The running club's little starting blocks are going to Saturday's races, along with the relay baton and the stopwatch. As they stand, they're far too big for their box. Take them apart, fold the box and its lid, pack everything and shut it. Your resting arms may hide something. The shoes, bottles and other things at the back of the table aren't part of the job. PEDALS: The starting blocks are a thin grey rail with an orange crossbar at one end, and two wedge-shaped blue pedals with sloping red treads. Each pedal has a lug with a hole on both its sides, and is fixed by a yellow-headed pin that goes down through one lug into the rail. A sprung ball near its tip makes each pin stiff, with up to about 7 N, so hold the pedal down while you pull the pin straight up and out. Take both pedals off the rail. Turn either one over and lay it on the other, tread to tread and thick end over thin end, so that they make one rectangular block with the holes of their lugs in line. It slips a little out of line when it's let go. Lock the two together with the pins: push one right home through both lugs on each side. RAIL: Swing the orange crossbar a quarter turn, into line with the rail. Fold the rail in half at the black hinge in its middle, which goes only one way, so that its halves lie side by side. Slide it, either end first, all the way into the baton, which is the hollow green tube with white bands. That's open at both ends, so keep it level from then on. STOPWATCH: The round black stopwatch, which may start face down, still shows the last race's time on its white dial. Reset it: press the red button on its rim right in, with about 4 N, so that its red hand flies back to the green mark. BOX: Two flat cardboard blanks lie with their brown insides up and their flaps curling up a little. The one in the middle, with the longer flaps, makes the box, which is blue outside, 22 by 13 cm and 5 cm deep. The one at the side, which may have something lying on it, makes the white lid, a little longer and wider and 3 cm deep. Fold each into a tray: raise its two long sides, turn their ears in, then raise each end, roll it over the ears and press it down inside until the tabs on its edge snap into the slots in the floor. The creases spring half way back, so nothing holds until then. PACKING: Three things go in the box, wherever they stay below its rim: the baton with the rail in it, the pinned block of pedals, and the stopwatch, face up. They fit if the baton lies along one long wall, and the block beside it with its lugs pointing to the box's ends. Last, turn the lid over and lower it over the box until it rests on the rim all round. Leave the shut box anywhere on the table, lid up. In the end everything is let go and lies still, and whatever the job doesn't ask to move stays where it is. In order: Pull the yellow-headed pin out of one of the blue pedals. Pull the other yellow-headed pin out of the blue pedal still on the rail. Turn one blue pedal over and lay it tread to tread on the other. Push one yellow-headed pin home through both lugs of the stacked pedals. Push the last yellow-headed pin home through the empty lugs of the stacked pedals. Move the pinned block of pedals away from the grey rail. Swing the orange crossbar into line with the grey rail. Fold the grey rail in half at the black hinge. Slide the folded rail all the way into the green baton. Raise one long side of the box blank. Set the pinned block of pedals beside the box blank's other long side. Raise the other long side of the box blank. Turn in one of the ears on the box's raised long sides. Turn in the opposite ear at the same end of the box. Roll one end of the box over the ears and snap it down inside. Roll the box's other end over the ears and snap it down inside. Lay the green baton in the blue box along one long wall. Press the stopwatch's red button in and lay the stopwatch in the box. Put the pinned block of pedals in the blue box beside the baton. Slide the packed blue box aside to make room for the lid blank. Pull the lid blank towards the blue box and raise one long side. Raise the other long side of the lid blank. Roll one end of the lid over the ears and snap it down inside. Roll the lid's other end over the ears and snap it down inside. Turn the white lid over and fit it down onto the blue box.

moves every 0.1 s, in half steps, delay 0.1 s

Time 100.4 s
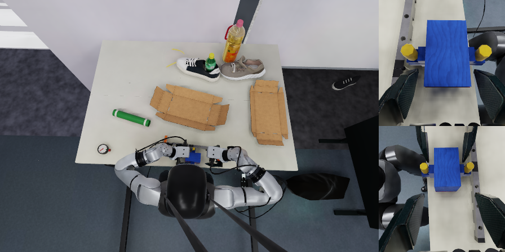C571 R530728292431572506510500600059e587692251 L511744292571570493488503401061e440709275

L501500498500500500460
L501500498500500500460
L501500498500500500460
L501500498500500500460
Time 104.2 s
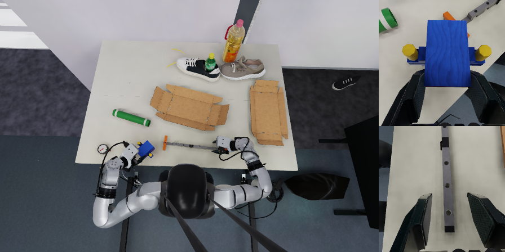C571 R540741307424564508512502599041e584704256 L452731296549570551571502429046e431697228

L433496506502472501490
L430498506502472501490
L421498506501468503490
L435498505501474503490
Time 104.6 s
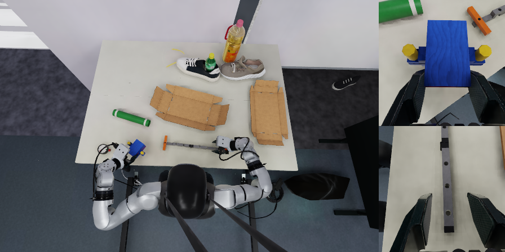C571 R540740307424564508512502599041e584704256 L440731296540570559582502442046e432697227

L450514504501480503490
L460530502502484501490
L469552501501488503490
L483564502
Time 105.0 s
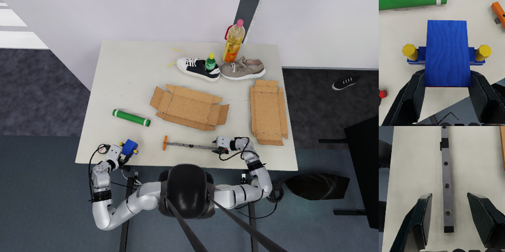C571 R540740307424564508512501599041e584704256 L432735297532570564588502453046e432699226

L493554501
L494540499
L494520499
L495506502
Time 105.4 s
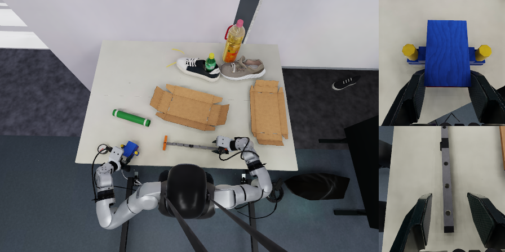C571 R540740307424564508512501599041e584704256 L432744297531570564589502454046e433703227

L494502499
L495502497
L495502497
L495502497499500502521
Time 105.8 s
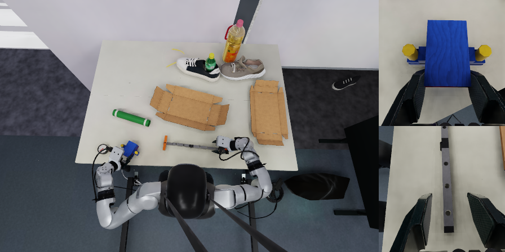C571 R540740307424564508512501599041e584704256 L432744297531570564589503454046e434703227

L496500500499500502521
L496500500500500500517
hold
hold
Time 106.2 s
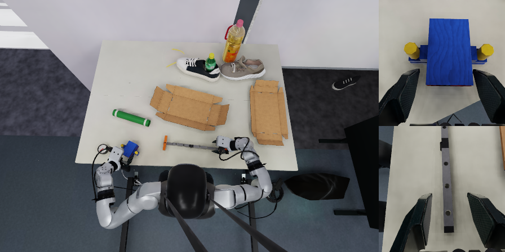C571 R540740307424564508512501599041e584704256 L431744297531570564589503454065e433703227

hold
hold
L496476491
L493456484
L493446484
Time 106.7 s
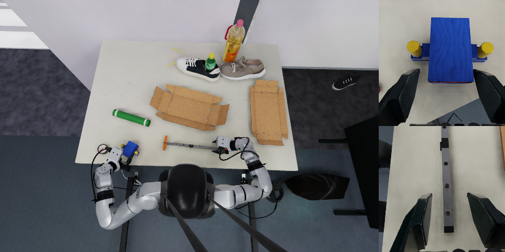C571 R540740307424564508512501599041e584704256 L430743296530571564589503454065e433702226

L498460495
L498468495
L499470493
L498470492
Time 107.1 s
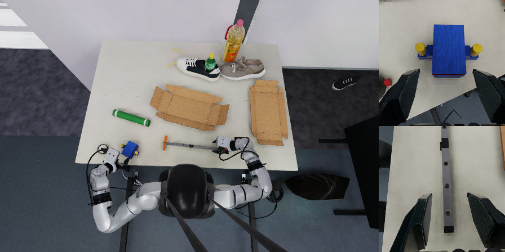C571 R540740307424564508512501599041e584704256 L429736294530571564589504454065e433698224

L498474495
L498478495
L498480495
L498480495
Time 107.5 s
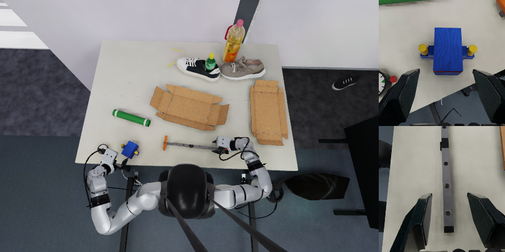C571 R540740307424564508512501599041e584704256 L428732292530570564589504454065e434697223

L498482495
L499486497
L501490498
L502496501
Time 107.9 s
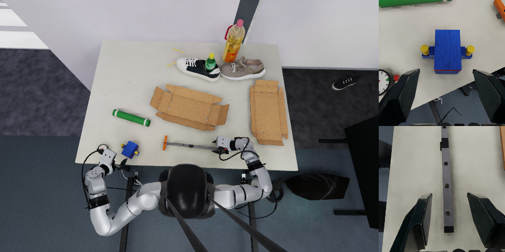C571 R540740307424564508512501599041e584704256 L428730292530570564589504454065e434695222

L503498499
hold
hold
hold
hold
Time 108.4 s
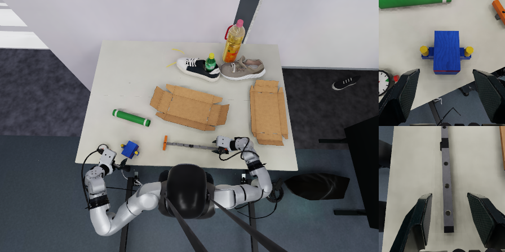C571 R540740307424564508512501599041e584704256 L428729292530570564589504454065e434695222

R496516500 L519496522504508497500
R492534498501500503500 L540492543507516495500
R491546500 L555492556508524493500
R487542499 L560494557507524492500
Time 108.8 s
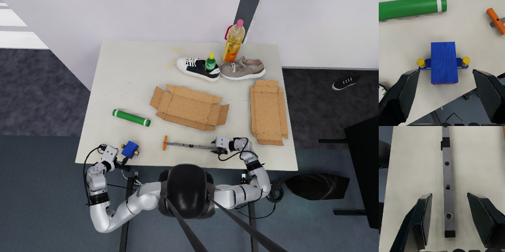C571 R539743307423563508511501599041e583706256 L432728297536567565586504448065e432696226

R481534501 L558494556507524492500
R478528499 L556494555508524491500
R487520499 L555498554504526493495
R494512499 L557496557502528497495
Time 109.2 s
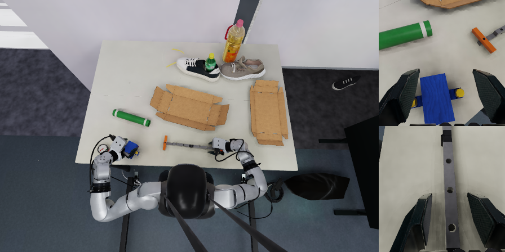C571 R536748307422563508511501599041e581710257 L443726307549562561577504436064e429696235

R498504499 L540500539500520500500
L536502534495522504490
L538500538493526508490
R499502497498498499460 L541498541493532512483
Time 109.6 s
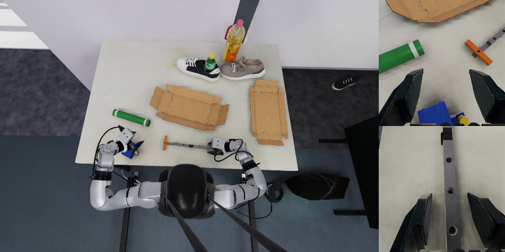C571 R535749307423563508512501599041e581710257 L451724315557562554566505425054e427694246

R499502497500498500460 L535508531488532514488
R501502498500500500474 L529512526483532518481
R500502500500500500489 L520516521480530523486
R501502498498500499489 L501534503479516520493
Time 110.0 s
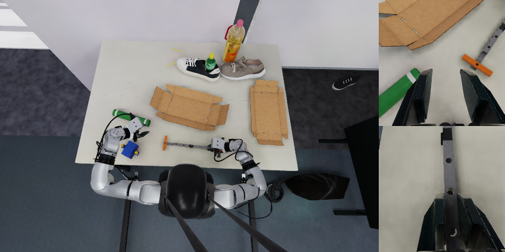C571 R535749307423563508511501599012e581710257 L460720323563567539546508412031e428689260

R501502498498500499489 L497526505484516521486
L501512510488516521486
L507500520491518520492
L497506510493510517500
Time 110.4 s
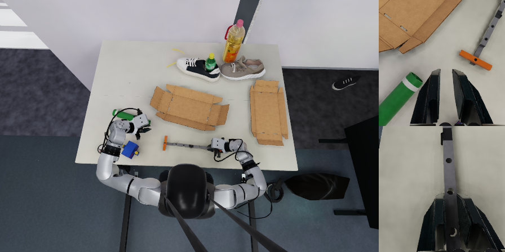C571 R535749307423563508511501599013e581710257 L463723325560576525534504406014e430691269

L494504510495508513487
L499500511498510512487
L505494516499512511500
L505496516498512512500
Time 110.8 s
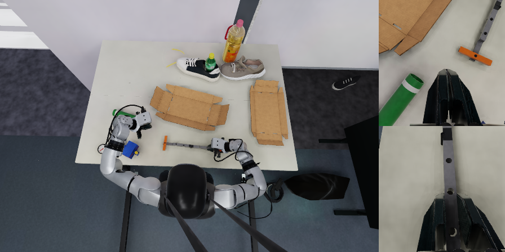C571 R535749307423563508511501599013e581710257 L464724326557580517527502404000e433691274

L504494518498512512500
L499494513500508512500e511482518
L495496509502504508500e503482506
L496498503
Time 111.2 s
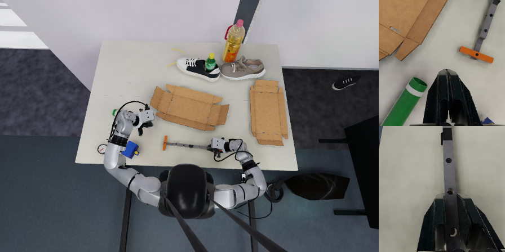C571 R535749307423563508511501599013e581710257 L465724328553584512521501402000e435690278

L500494504
L499488506
L499488506
L500492504
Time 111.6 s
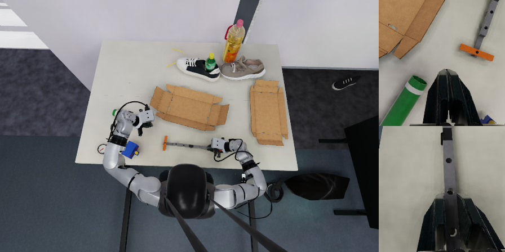C571 R535749307423563508511501599013e581710257 L465725328552584512520501402000e435689278

L501494503
L501496503
hold
hold
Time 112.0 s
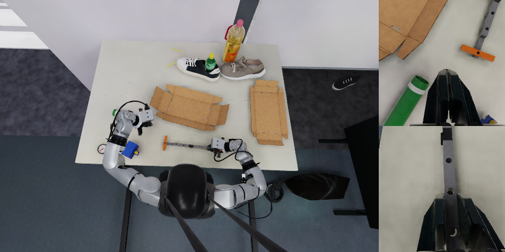C571 R535749307423563508511501599013e581710257 L465724328552584513520502402000e435689278

hold
R500470500 L500514500
R501440503 L500526500
R497436505 L500528500
R485438531505494507490 L502516501
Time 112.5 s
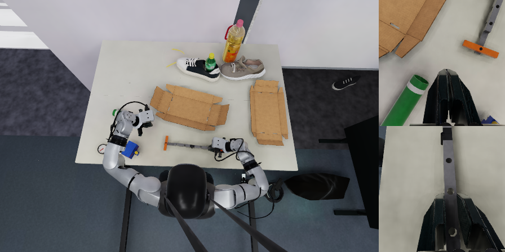C571 R536746307425566507512504599013e582708258 L464726328552585513521502402000e435690278

R479450546505490507490 L502506501
R485460547504492505490
R491480536502494501490
R490486534503494502490 Le500488500
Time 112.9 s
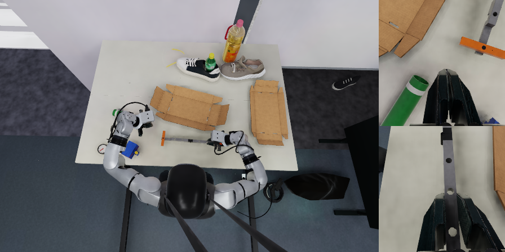C571 R534738313423564504508503600013e581706264 L464727328552585513520502402000e435690277

R488488534503492502490 L503502499e500486500
R491488529503494502490 L502504497
R492486526505494503490 L499504497
R493486521505494503490
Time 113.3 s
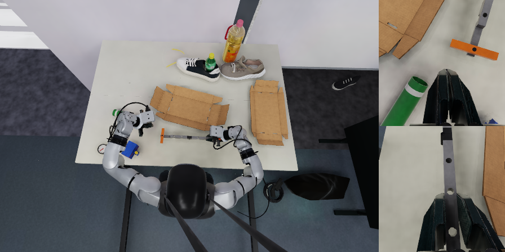C571 R533738318423564502506504600013e578706269 L465728328552585512520502402000e435689278

R490484522507494504490 L499496502
R490486522505494503490
R490486522505494503490
R491486516507496504490
